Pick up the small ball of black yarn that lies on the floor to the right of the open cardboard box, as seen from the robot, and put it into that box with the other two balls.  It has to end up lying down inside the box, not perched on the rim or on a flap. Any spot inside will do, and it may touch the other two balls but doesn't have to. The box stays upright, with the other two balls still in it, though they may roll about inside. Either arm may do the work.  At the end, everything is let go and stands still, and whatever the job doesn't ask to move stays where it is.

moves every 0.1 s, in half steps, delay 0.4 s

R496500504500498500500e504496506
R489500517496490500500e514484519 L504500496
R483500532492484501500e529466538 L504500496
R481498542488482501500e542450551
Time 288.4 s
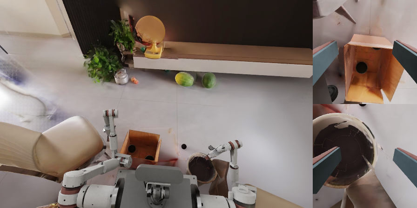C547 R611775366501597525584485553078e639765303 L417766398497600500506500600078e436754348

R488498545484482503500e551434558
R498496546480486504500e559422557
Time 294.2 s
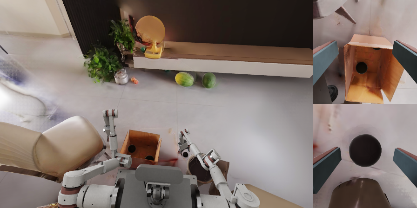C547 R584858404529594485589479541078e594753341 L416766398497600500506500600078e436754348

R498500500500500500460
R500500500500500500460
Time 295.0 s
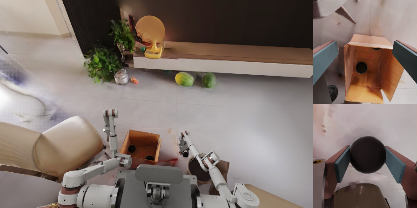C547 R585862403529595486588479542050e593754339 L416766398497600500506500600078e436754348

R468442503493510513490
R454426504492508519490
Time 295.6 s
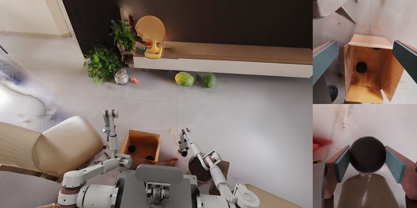C547 R578852401520596478592489537050e595752341 L416766398497600500506500600078e436754348

R438418505500496526490
R438418505502494528490
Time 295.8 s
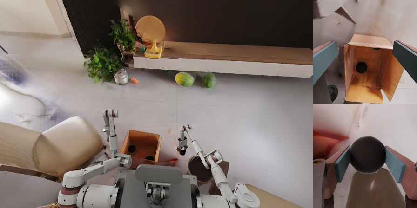C547 R572843401510596475594499535050e597750342 L416766398497600500506500600078e436754348

R436420505504492528490
R434420507508490525490e488504497
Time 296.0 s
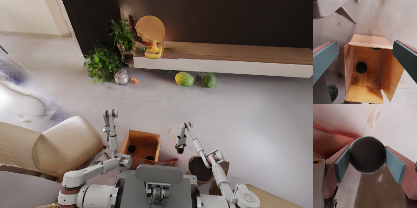C547 R565834401501596473594508534050e598749343 L416766398497600500506500600078e436754348

R434420507510488525490e482504496
R430424506512486525490
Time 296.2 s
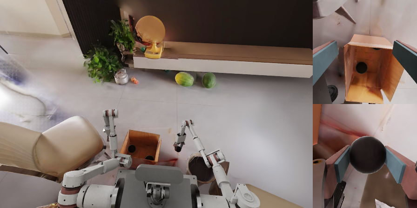C547 R558825402492596473592518535050e599749344 L416766398497600500506500600078e436754348

R430424506516484523490
R428426508520482520490
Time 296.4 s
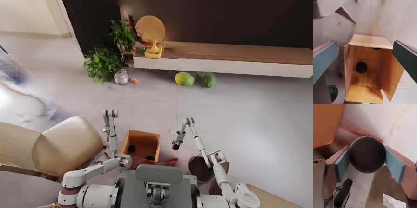C547 R551816403483595475589526539050e599749344 L416766398497600500506500600078e436754348

R428430508522480518490
R428436508523480514490
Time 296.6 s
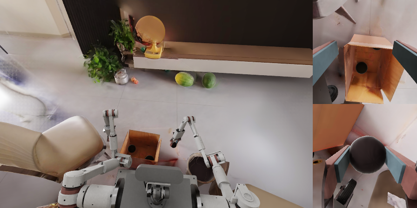C547 R544807404475594479584532544050e598749343 L416766398497600500506500600078e436754348

R426440508527480512490
R434450505525482508490
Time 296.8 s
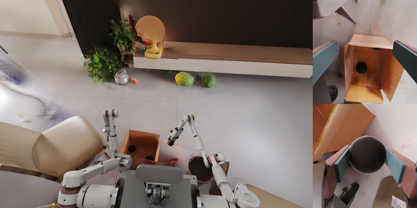C547 R537799405469593483578536551050e597749343 L416766398497600500506500600078e436754348

R444460505521484506490e467502495
R458472503516488505490e469504495
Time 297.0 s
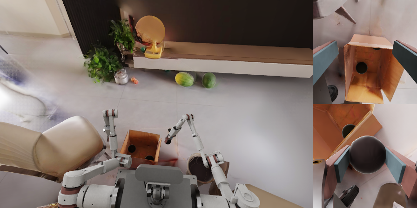C547 R529792406464593488572536560050e595749343 L416766398497600500506500600078e436754348

R464478501512492503490
R484490499506496500490
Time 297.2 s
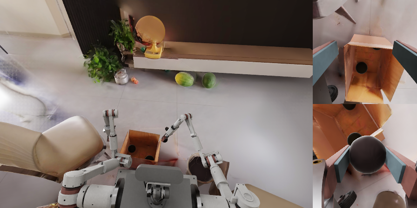C547 R522786407461592494566532568050e592749343 L416766398497600500506500600078e436754348

R496496500
hold
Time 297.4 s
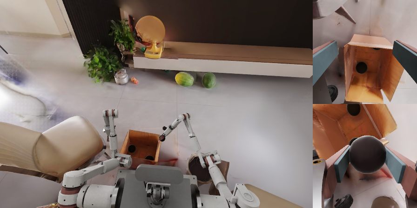C547 R517782407460591499561528574050e590749343 L416766398497600500506500600078e436754348

hold
R490508499e498502498
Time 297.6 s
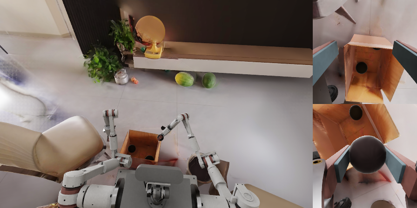C547 R514781407459591501559526576050e588749343 L416766398497600500506500600078e436754348

R466532497496502500490e488502497
R437562493494506499490e473504494
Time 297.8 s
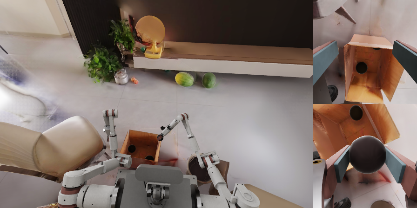C547 R513781407459591501559526576050e588749343 L416766398497600500506500600078e436754348

R414590485492508499490e463504491
R400616478490510497490e453504490
R399638472489514493490e445502489
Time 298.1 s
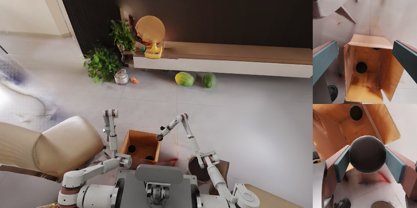C547 R512782407459591501559526576050e587750342 L416766398497600500506500600078e436754348

R407650470491516491490e441500487
R427654472495518490490e443500485
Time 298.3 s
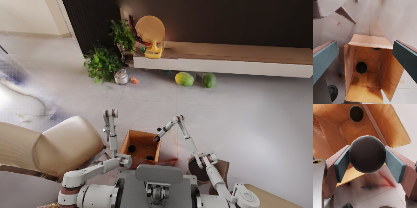C547 R504790407459591500562527574050e584750342 L416766398497600500506500600078e436754348

R444654479501522488490e440500481
R467640489505522486490e442496483
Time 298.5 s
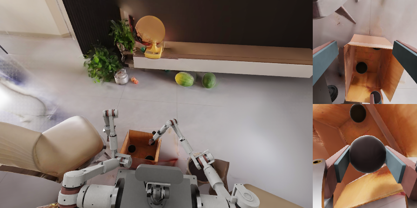C547 R493803405460592499566529569050e579750341 L416766398497600500506500600078e436754348

R484624501507520487490e444494483
R501602512511518489490e454496484
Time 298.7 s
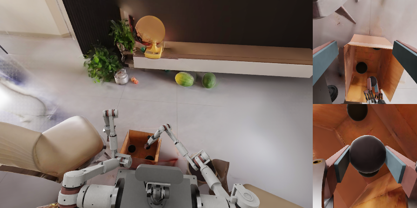C547 R482823402463593500573528562050e571750339 L416766398497600500506500600078e436754348

R507576515511516491490e465498485
R509552517509512493490e473496488
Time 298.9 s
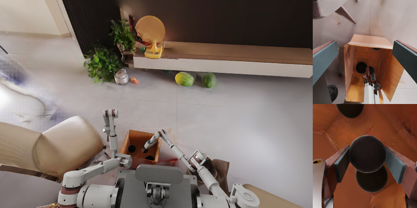C547 R478836401467594504578525557050e567750337 L416766398497600500506500600078e436754348

R505528512508508497490e485498493
R502508504e498502496
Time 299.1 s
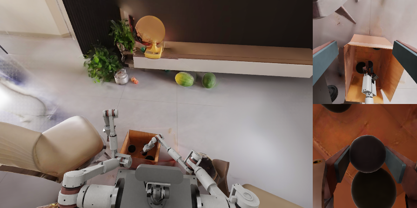C547 R478848402471595509583520552050e561750335 L416766398497600500506500600078e436754348

hold
hold
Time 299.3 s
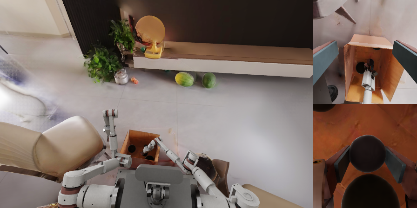C547 R479856404475596515587516547050e558750334 L416766398497600500506500600078e436754348

hold
hold
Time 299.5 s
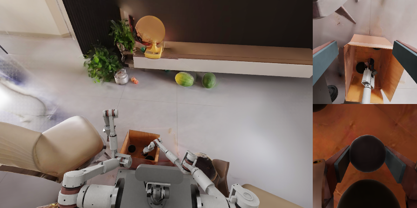C547 R479858405476596518588514546050e557750334 L416766398497600500506500600078e436754348

R500500500500500500529
R500500500500500500529
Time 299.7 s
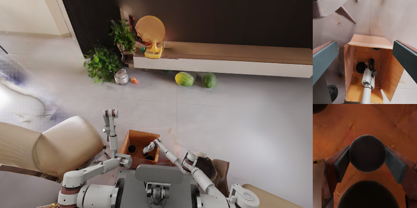C547 R479858406476595518588514545050e557750333 L416766398497600500506500600078e436754348

R500500500500500500525
R500500500500500500509
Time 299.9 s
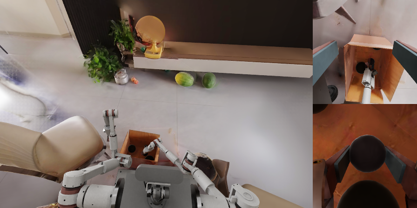C547 R479858406476595518588514545050e557750333 L416766398497600500506500600078e436754348

hold
hold
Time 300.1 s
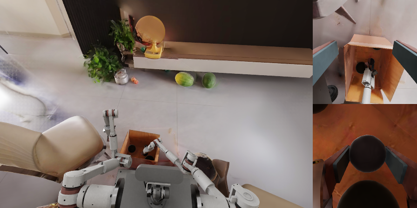C547 R479858406476595518588514545061e557750333 L416766398497600500506500600078e436754348

hold
R497486492496496500500
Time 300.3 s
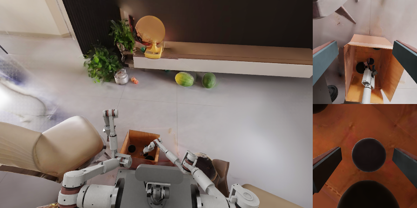C547 R479858406476595518588514545077e557750333 L416766398497600500506500600078e436754348

R493472487492492503500
R493448487490488505500
R495432484489484507500
R503412494491482509500e539506511
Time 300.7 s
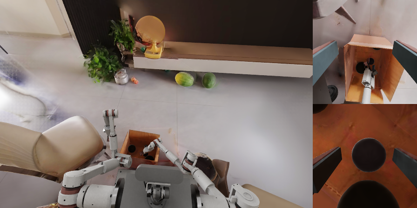C547 R479857405476596517588514546077e557750334 L416766398497600500506500600078e436754348

R512398499493482509500e541506511
R516396503495486510500
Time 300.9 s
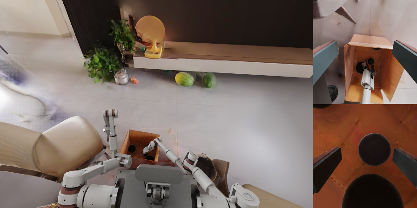C547 R478854402474596512586517549077e559750335 L416766398497600500506500600078e436754348

R529396512499484508500
R540400517501486508500
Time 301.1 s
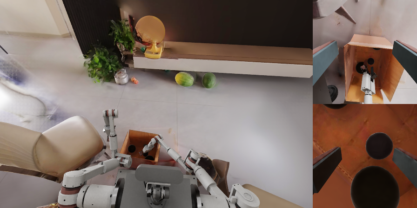C547 R478846400471596506582521554077e563749337 L416766398497600500506500600078e436754348

R546402518501488508500
R554406520502488506500
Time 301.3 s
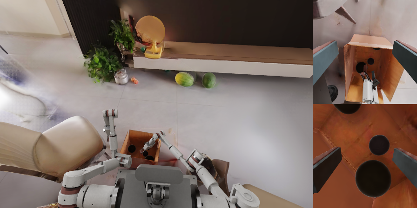C547 R479835400468595501577525558077e567749338 L416766398497600500506500600078e436754348

R556410519506490503500
R562410519506490503500e547494512
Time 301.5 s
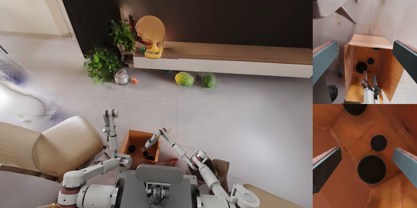C547 R483821401464593498572529564077e575749342 L416766398497600500506500600078e436754348

R566414519506490503500e543494508
R557428513506494503500
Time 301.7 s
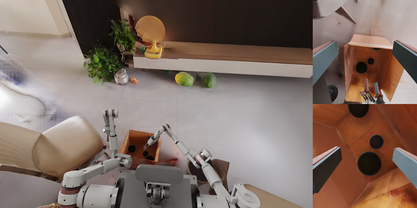C547 R487814402463593497569530566077e579748344 L416766398497600500506500600078e436754348

R553438512506496503500
R545452508504496502500
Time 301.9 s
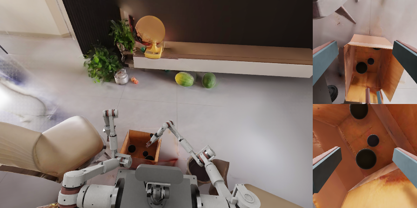C547 R493804403462592497565529570077e585746345 L416766398497600500506500600078e436754348

R535464509504496500500
R516480505e498506496
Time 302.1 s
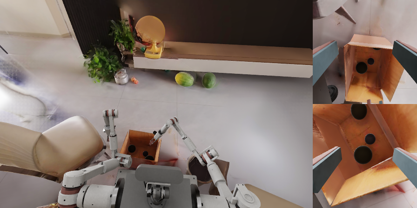C547 R500795405461592498563529573077e589746346 L416766398497600500506500600078e436754348

R506494501e489510491
R496500496
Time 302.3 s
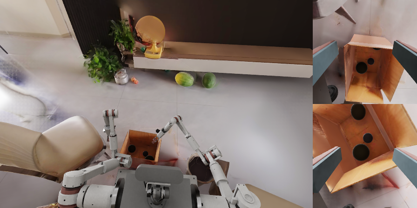C547 R505789406460591499561528574077e594745347 L416766398497600500506500600078e436754348

hold
hold
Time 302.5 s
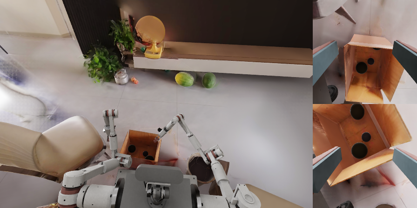C547 R508786407460592500560526575077e595744348 L416766398497600500506500600078e436754348

hold
hold
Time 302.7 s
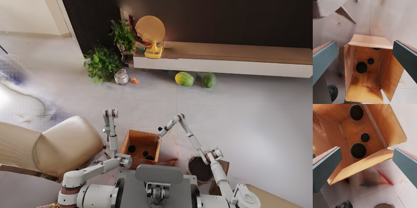C547 R509785407460592500560526576077e594745347 L416766398497600500506500600078e436754348

hold
hold
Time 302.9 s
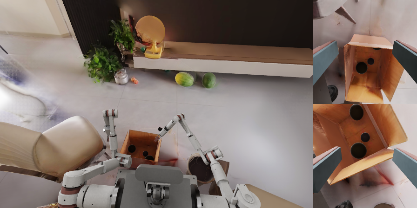C547 R509785407460592500560526576077e594745347 L416766398497600500506500600078e436754348

hold
hold
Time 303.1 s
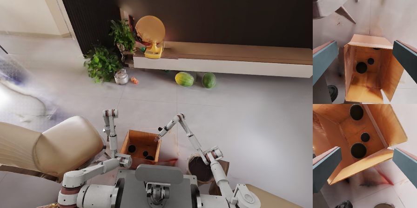C547 R509785407460592500560526576077e594745347 L416766398497600500506500600078e436754348

hold
hold
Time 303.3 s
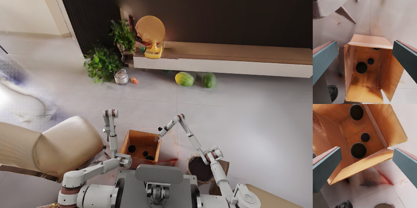C547 R509785407460592500560526576077e594745347 L416766398497600500506500600078e436754348

hold
hold
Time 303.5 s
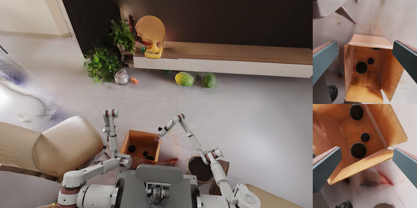C547 R509785407460592500560526576077e594745347 L416766398497600500506500600078e436754348

hold
hold
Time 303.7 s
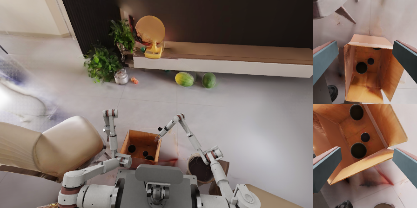C547 R509785407460592500560526576077e594745347 L416766398497600500506500600078e436754348

done
